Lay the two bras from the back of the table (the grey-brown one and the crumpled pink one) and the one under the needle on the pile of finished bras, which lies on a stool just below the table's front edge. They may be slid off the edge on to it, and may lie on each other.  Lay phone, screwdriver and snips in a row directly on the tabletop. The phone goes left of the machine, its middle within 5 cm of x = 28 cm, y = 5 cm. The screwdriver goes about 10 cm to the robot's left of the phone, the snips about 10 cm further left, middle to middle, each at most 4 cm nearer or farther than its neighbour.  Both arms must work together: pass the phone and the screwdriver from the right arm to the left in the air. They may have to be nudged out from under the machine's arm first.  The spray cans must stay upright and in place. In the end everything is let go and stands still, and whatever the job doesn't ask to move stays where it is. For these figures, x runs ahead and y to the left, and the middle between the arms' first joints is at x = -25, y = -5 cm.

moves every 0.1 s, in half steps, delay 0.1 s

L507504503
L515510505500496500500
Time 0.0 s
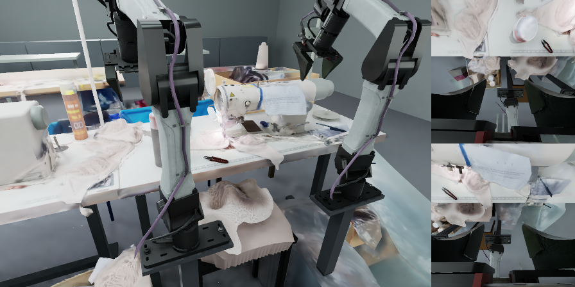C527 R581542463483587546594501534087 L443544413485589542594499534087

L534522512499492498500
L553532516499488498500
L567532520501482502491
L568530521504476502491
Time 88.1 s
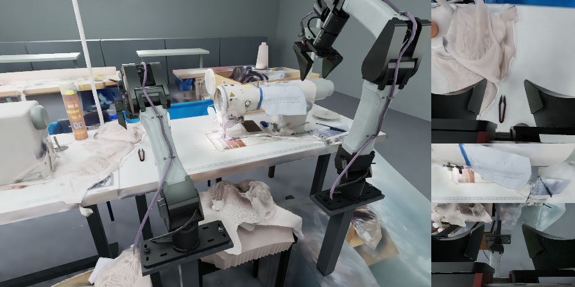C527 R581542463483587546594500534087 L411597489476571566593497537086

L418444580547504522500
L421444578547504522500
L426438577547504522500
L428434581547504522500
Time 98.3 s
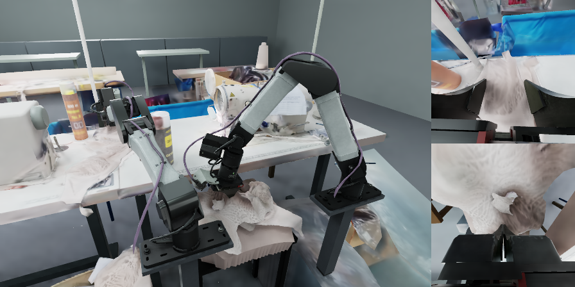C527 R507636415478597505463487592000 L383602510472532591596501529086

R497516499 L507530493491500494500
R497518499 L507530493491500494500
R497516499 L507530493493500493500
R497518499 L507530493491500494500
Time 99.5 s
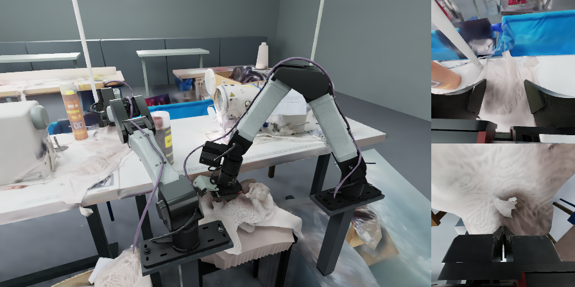C527 R507642415478597506463486592000 L383602510472532591596501529086

R498532501 L507530493493500493500
R497532499 L507530493491500494500
R497532499 L507530493491498494500
R500534500 L507530493490498492500
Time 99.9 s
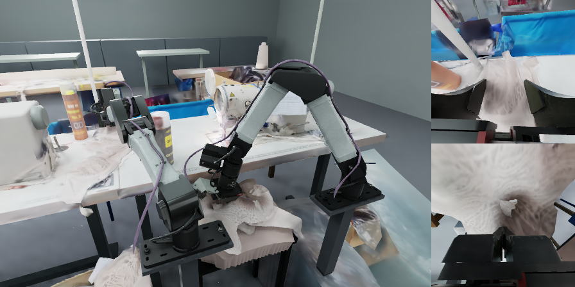C527 R507644415479597506463486592000 L383602510473532591596501529086

R500538500 L507530493490498492500
R500538500 L506530491490498492500
R500536500 L507530493491498494500
R499534498 L507528493491498494500
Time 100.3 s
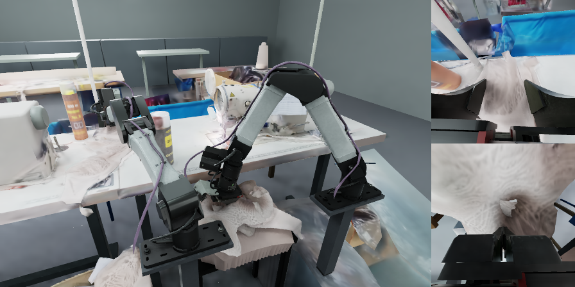C527 R507646415478597506463486592000 L383602510473532591596501529086

R500530500 L507530493490498492500
R500500500500500500500 L506530491490498492500
L507530493490498492500
L507530493491498494500
L507530493491498494500
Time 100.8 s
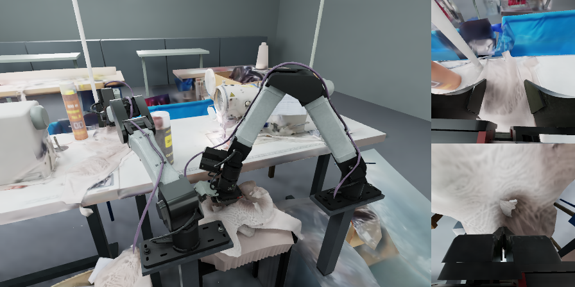C527 R507647415479597507463485592000 L383602510473532591596501529086

L507530493490498492500
R502492499 L506530491490498492500
R502482499 L506530491490498492500
R505452497 L507530493491498494500
R508424497 L507530493491498494500
R505428497 L507530493490498492500
R517416497498504501500 L512530493490500492500
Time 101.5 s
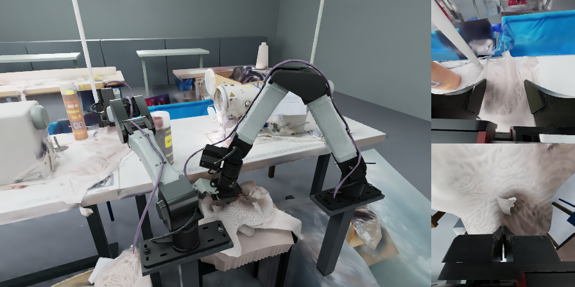C527 R507643415478597507463485592000 L383602510473532591596501529086

R529412498497508499500 L518530491487500491500
R537416498497510499500 L521530492487500491500
R553418505495520503500 L532530491482500490500
R567426510494530506500 L545528489479500489500
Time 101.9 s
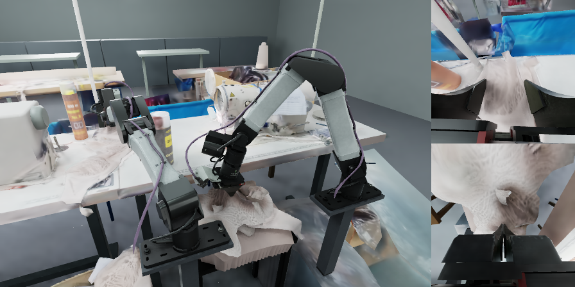C527 R508632415475596508464483592000 L383602510473532591596501529086

R576436512493534504500 L552526489476502489500
R573434515493538507500 L572526488471502488500
R573434515493542511500 L592520489467504485500
R571440512492540510500 L602520490465506482500
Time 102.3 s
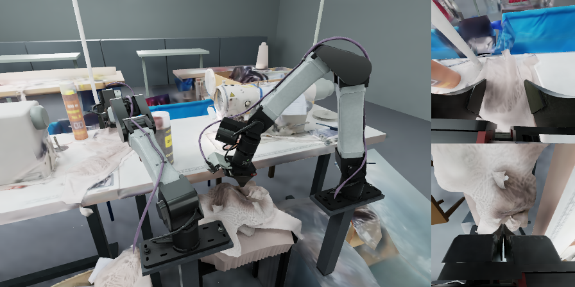C527 R518623417472595510477483596000 L385604509472534590596503529086

R572440514492540510500 L612516491465506482500
R572440514493540511500 L611508489463506483500
R573446511492538510500 L605506486466504484500
R576444509492540510500 L611506485465502482500
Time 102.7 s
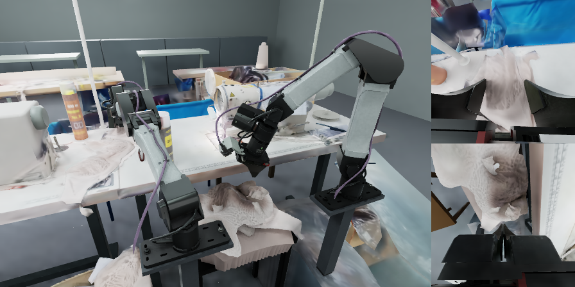C527 R526615419468594513492483598000 L394606510475543587596502526086

R577444511490540511500 L617506483463500483500
R564458505490532506500 L604506482468498482500
R551468499490526504500 L613506481468496482500
R542478492489520502500 L619504480467492481500
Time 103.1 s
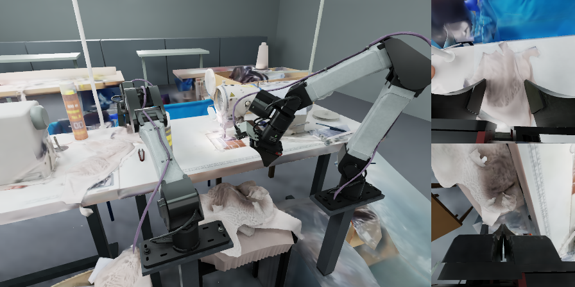C527 R537606423464591519512484598000 L405606511476552582597503526086

R532484491489516502500 L630506478467486481500
R524486492492512503500 L639504477467482478500
R515490490492508503500 L641504473470480479500
R512492490494508501500 L637504466473478479500
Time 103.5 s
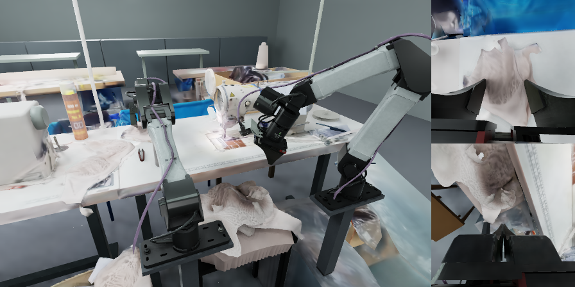C527 R540605423465592520516485597000 L418606512473559576595504530087

R511492491494508501500 L630504459476474480500
R509490492495508503500 L627506454479470482500
R507492493495506503500 L624504449480470484500
R504494495495504503500 L621504445483470485500
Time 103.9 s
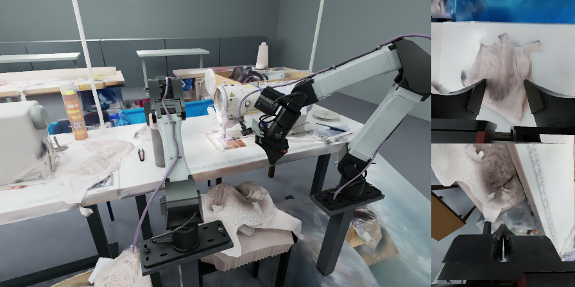C527 R541604423465592520519486597000 L434607511468564570592502540087

R501500494 L617502441487470487500
R500502496 L606500439490472488500
R498500497 L586496446493478488500
L573490454495482489500
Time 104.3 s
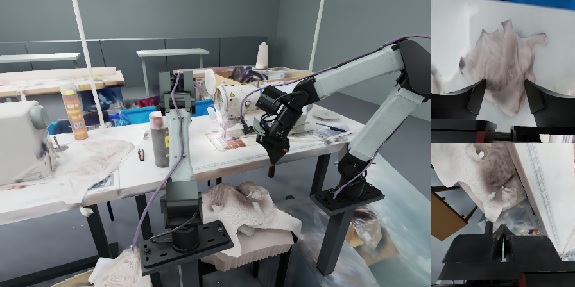C527 R542604422465592519521488597000 L448608505461567563586503551087

L563488458497484488500
L561486462498488489500
L560482467498490489500
L557480474499494491500
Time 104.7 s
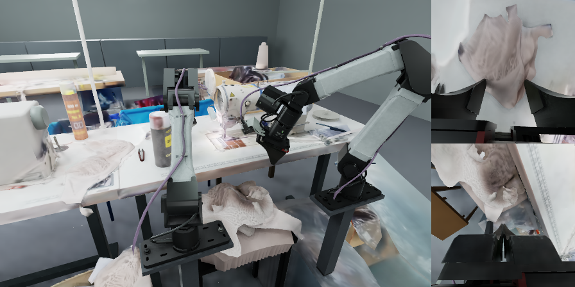C527 R542604422465592518520488597000 L452610500457569558582503557087

L552478477499496491500
L553476476499496491500
L553472479500498493500
L551470480501498494500
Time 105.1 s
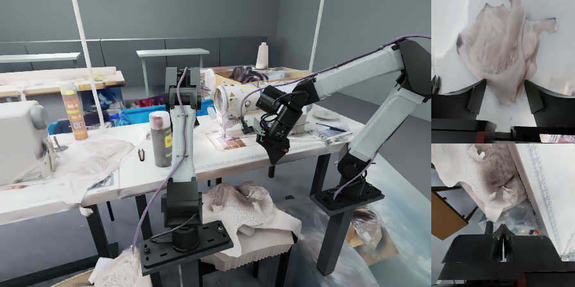C527 R542604422465592518520488597000 L455611498455570556580502561087

L548468479
L542468483
L534466486
L530466488
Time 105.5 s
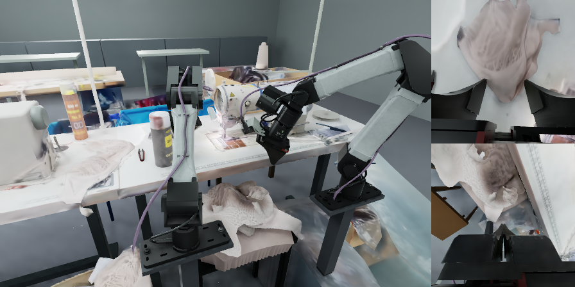C527 R542604422465592518520488597000 L458612497456570556578500562087

L529466489
L529464489
L529466489
L529466489
L529464489
R499502494502492499514 L524454490
R496504486503484498506 L522444491
R492508472508468497507 L514418492
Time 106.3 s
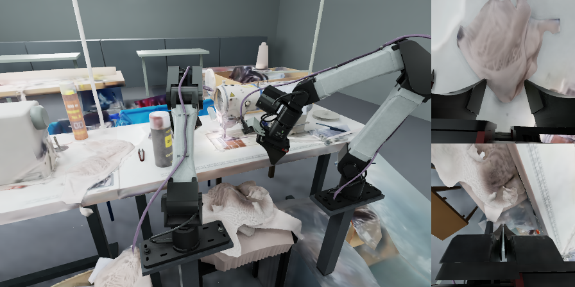C527 R542604422465592518520488597005 L458612497456570556578500562087

R490512461511456495500 L506392494
R487512456514448496508 L494370506504504502500
R482510460515446498506 L479350523513504506500
R483504477514462500509 L478358533519502507500
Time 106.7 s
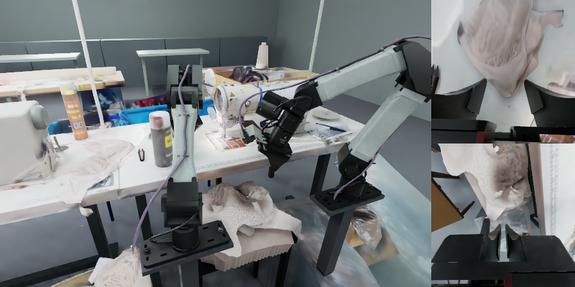C527 R542606415465593513499486599011 L459609494459575552580502560087

R481502481514464503506 L467378553530502514500
R478502481514464503500 L456400570536502520500
R478502481514464503500 L458412576538502523500
R479504478514462503506 L451408599548502527500
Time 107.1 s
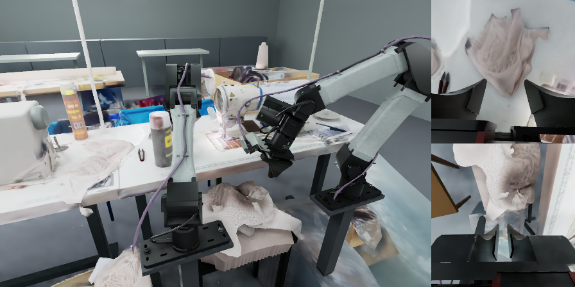C527 R541608411465593510482483597018 L457602497459573554581502559087

R480506475514460503506 L446394614557502530500
R482504483512470504500 L453380602555500527500
R482500495510482505500 L462372578549498521500
R483498503509492506500 L470370557541494517500
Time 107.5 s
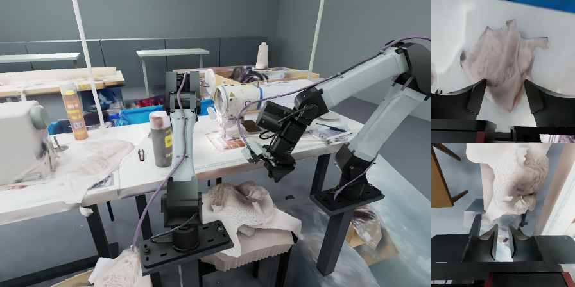C527 R540609406465593506464481591023 L453607506457565562584503555087

R483498499509488506500 L470372561544494517500
R481502488512476504506 L458376583551496525500
R484502489511478503506 L459380578549496521500
R480504484513472501500 L450382590554496525500
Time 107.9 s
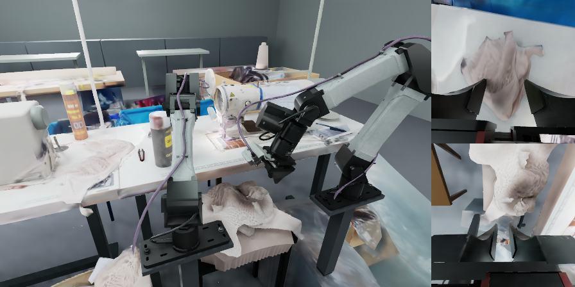C527 R539609404464593505458479588027 L451606511455559567584503553087

R483504492511480503500 L457380571547494522500
R483506492511480503500 L459378573549494521500
R483510485513470501506 L457380574550496523500
R480514472516458499506 L453378586554496525500
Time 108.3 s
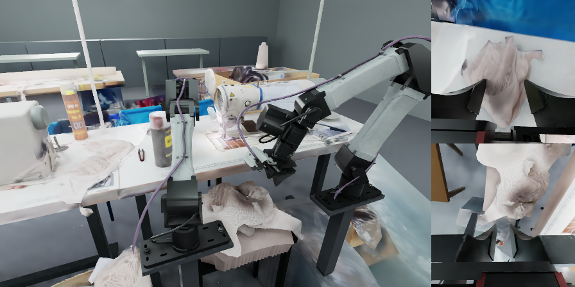C527 R538609401464593502449478583030 L448606519453550573585503552087

R482512478514466500510 L459380570549496521500
R482510478516464499507 L464380556544494517500
R481510477517460501500 L472380541537494514500
R478516464519450500506 L477380538536494513500
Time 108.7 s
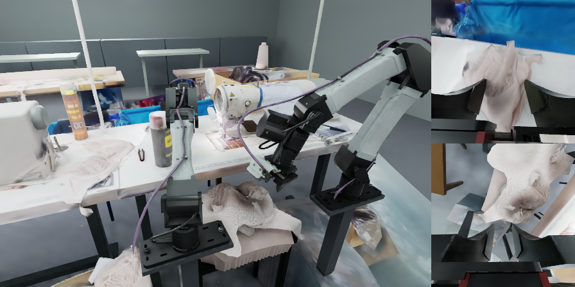C527 R537611397465594500436476573040 L444606525452540578586504551087

R476520461519446500506 L479382530532494510500
R474528462520446502509 L482382523531494509500
R471532461518446503506 L482382523531494509500
R469542458519446504512 L482382523531494509500
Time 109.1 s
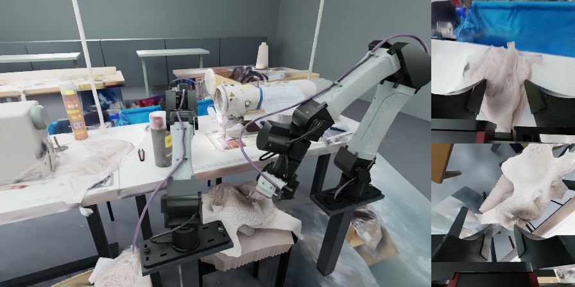C527 R536614389468595495417475550049 L443606527451538579586504551087

R464546454519446507509 L482382523531494509500
R460556452518444510513 L483388522530494507500
R455560450516446511508 L489406516525494506500
R460540466513460513505 L494432509517494504500
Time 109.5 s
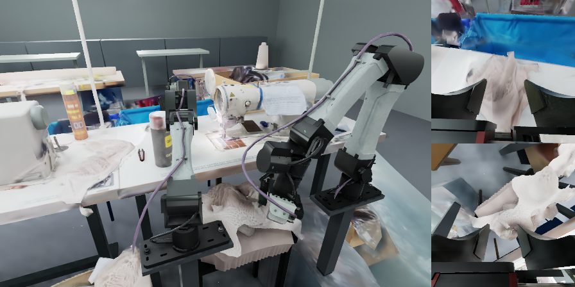C527 R534623381472596493406475523064 L442599529450531581585502552087

R456542464511462514509 L497452502511496503500
R456546459512458516509 L500464500506498501500
R463546464512464511506 L503474501
R464550461512464511509 L504476500
